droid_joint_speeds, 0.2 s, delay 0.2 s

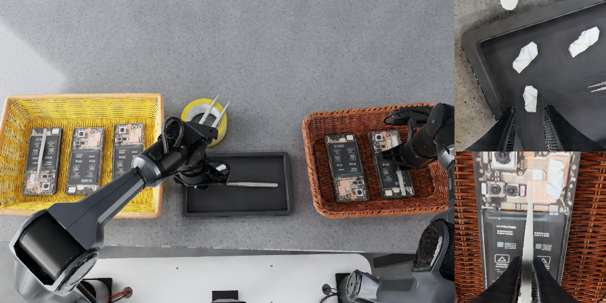R joints -20 93 -64 -2 67 -24, 267 -399 44, 0 1 -100, 6 -100 -1, 8. L joints -43 104 -74 -2 67 -26, 242 60 35, -1 1 -100, -28 -96 0, 24. Camera -1 4 861, 35 -2 -94, -2 -100 1

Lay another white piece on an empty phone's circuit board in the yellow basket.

[0.00, 0.02, 0.05, 0.00, -0.07, 0.00, 0.98, -0.01, 0.02, 0.09, 0.00, -0.12, 0.00, 0.75]
